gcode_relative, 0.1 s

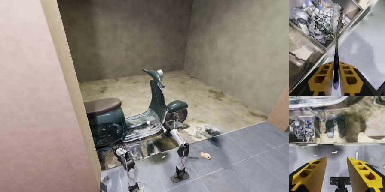R 336 -222 448, 36 0 -93, -1 -100 0, 46. L 327 279 248, 10 -35 -93, -73 -66 16, 10. Camera -652 376 1635, 83 -28 -49, -32 -95 0

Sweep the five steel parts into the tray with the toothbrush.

T1 G91 G1 X0.0 Y0.0 Z0.0 A0.0 B0.0 C0.0 S46.2
T2 G91 G1 X0.0 Y0.0 Z0.0 A0.0 B0.1 C-0.3 S0.0
